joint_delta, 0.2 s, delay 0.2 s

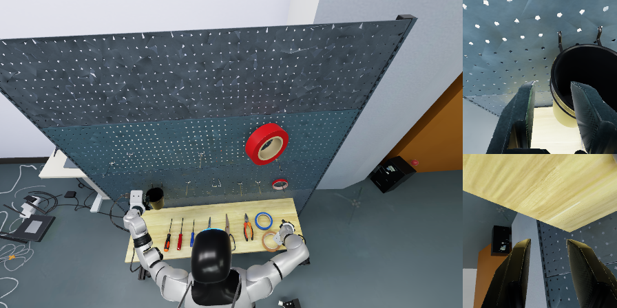R joints -68 -72 107 18 -27 13 19, 301 -354 106, 48 -33 -81, 69 71 12, 30. L joints -51 52 26 12 5 61 -45, 381 372 304, 87 9 -49, 3 -99 -12, 30. Camera -91 -58 1198, 63 0 -77, -1 -100 -1

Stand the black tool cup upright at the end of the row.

L451481476615508409525499
